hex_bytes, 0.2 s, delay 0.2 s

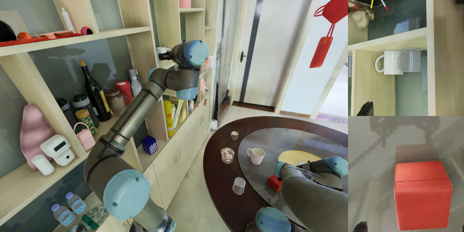R 587 840 540, -19 88 44, -94 -3 -35, 88. L -26 148 786, -30 17 94, -95 0 -31, 87. Camera 977, -5 55 84, 100 9 0

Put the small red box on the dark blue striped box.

84E8248137F67CA7DA000800800800800800800000
